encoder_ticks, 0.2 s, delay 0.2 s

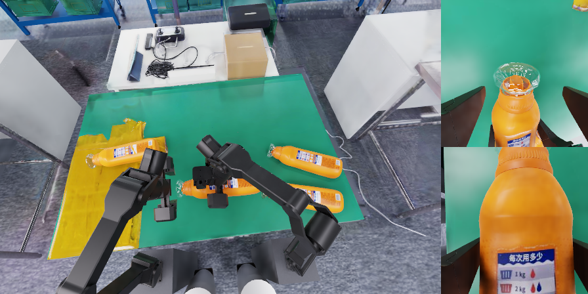R joints 41 100 84 -61 -16 -47, 248 26 128, -2 35 -93, 100 0 -2, 78. L joints -21 69 67 -67 4 -111, 239 144 177, 32 -19 -93, 95 2 32, 79. Camera 13 -8 834, 48 -2 -87, -8 -100 -2
2515,3181,3002,1352,1865,1510,78,1807,2834,2810,1291,2090,781,79

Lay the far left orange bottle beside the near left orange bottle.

2515,3179,3002,1352,1866,1510,64,1723,2835,2823,1282,2067,695,78
